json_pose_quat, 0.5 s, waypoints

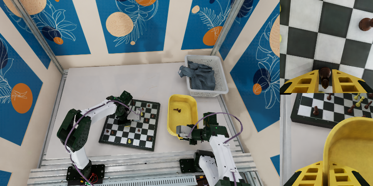R 143 -209 104, 27 70 -67, 96 -15 23, 5. L 261 70 43, -3 -25 -97, -100 4 2, 13. Camera -138 4 954, 55 -1 -83, -5 -100 -2
{"right": {"position": [0.143, -0.209, 0.104], "rotation": [0.176, -0.663, -0.627, -0.369], "gripper": 0.005}, "left": {"position": [0.261, 0.070, 0.043], "rotation": [0.099, 0.689, -0.713, 0.080], "gripper": 0.013}}

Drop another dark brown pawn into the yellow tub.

{"right": {"gripper": 0.000}, "left": {"position": [0.261, 0.060, 0.113], "rotation": [0.108, 0.668, -0.716, 0.172], "gripper": 0.000}}
